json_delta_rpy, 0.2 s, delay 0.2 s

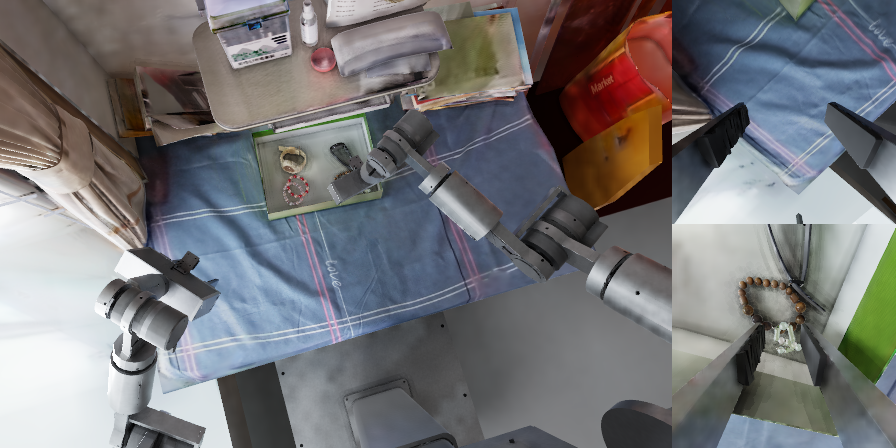R 529 -86 41, 17 4 -99, 23 -97 0, 32. L 403 303 172, 17 -20 -97, -74 -67 0, 70. Camera 225 65 1198, 19 -6 -98, -27 -96 0

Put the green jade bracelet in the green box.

{"right": {"grip": 0.33}, "left": {"grip": 0.72}}
